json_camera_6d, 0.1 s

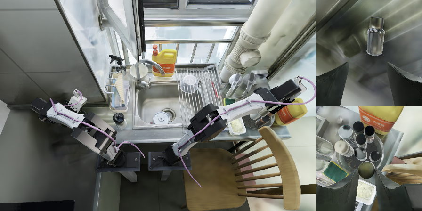R 546 -3 832, 70 -3 71, 46 78 -42, 29. L -443 71 907, 3 -3 100, 83 56 -1, 70. Camera 962, 2 -48 -88
{"right": {"position": [0.546, -0.003, 0.832], "rotation": [0.546, -0.621, -0.562, 0.458, 0.783, -0.421], "gripper": 0.029}, "left": {"position": [-0.443, 0.071, 0.907], "rotation": [0.557, -0.829, -0.039, 0.830, 0.558, -0.012], "gripper": 0.070}}

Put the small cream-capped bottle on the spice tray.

{"right": {"position": [0.546, -0.002, 0.835], "rotation": [0.551, -0.620, -0.559, 0.457, 0.784, -0.420], "gripper": 0.000}, "left": {"position": [-0.444, 0.080, 0.921], "rotation": [0.569, -0.819, -0.077, 0.819, 0.573, -0.042], "gripper": 0.071}}
